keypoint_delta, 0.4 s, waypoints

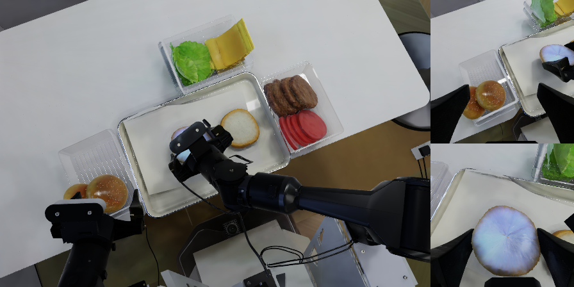R -57 692 119, -41 79 45, 77 4 63, 91. L -205 584 -2, -9 75 66, 100 9 3, 99. Camera 756, 0 98 17, 100 0 0

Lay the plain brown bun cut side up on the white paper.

R497530500508499511486491502 L487489514511521469501528470
